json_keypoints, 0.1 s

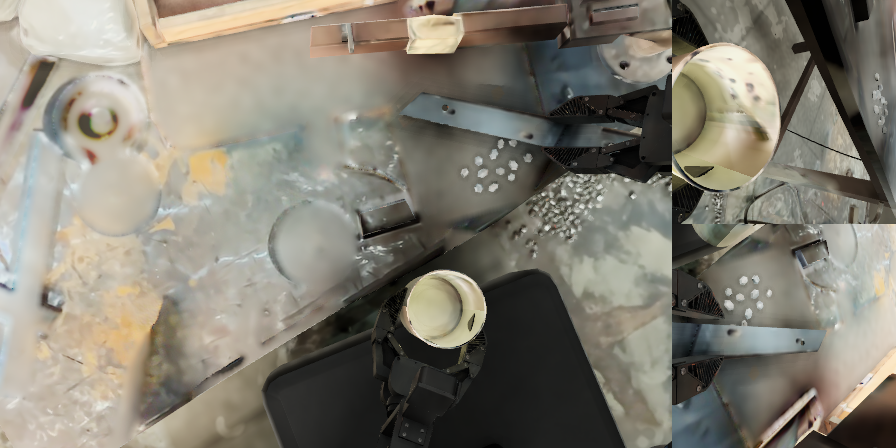R 300 -189 36, 37 60 -71, 85 -53 0, 35. L 157 -14 -111, 67 -57 -48, -65 -76 0, 94. Camera 208 134 861, 9 -6 -99, -34 -94 2
{"right": {"points": [255.4, -260.2, 121.6, 276.3, -173.9, 36.3, 323.4, -203.3, 36.1]}, "left": {"points": [77.2, 54.8, -53.4, 120.1, -56.8, -111.3, 194.0, 29.4, -111.2]}}

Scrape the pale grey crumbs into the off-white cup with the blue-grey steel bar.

{"right": {"points": [250.9, -306.4, 120.5, 290.2, -232.1, 34.3, 306.7, -243.4, 34.4]}, "left": {"points": [104.7, 1.0, -48.3, 162.9, -94.4, -104.9, 209.1, -39.1, -105.0]}}
